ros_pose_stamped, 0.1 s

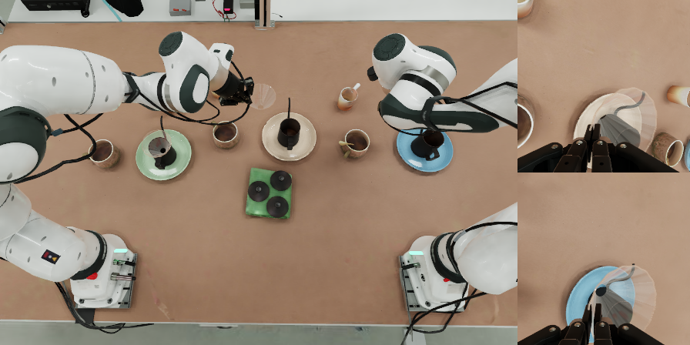R 444 -441 187, 10 -49 -86, 25 -83 50, 8. L 477 61 180, 15 -47 -87, 29 -82 49, 5. Camera -92 12 1041, 35 1 -94, 1 -100 -1
right_pose: {position: {x: 0.4444, y: -0.4409, z: 0.1871}, orientation: {x: 0.956, y: 0.135, z: 0.017, w: 0.261}}
right_gripper: {position: 0.0076}
left_pose: {position: {x: 0.4768, y: 0.0609, z: 0.1802}, orientation: {x: 0.954, y: 0.160, z: 0.038, w: 0.250}}
left_gripper: {position: 0.0046}

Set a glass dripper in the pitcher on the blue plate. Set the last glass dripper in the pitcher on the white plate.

right_pose: {position: {x: 0.4083, y: -0.5088, z: 0.1834}, orientation: {x: 0.965, y: -0.034, z: -0.010, w: 0.259}}
right_gripper: {position: 0.0000}
left_pose: {position: {x: 0.4400, y: -0.0136, z: 0.1811}, orientation: {x: 0.963, y: 0.076, z: 0.019, w: 0.258}}
left_gripper: {position: 0.0000}
